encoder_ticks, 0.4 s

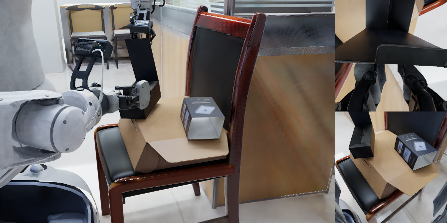R joints -111 -48 72 -114 -69 -35 -8, 314 -46 315, 43 90 -4, 90 -43 0, 126. L joints -41 -36 85 -97 64 -42 10, 352 424 305, -1 -12 -99, -98 19 -1, 14. Camera 369 -723 532, 6 92 -38, 100 -7 -1
782,1499,2869,756,1265,1652,1959,126,1579,1637,3012,948,2781,1575,2167,14

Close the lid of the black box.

782,1499,2869,756,1265,1652,1959,126,1633,1579,2988,879,2674,1645,2058,14
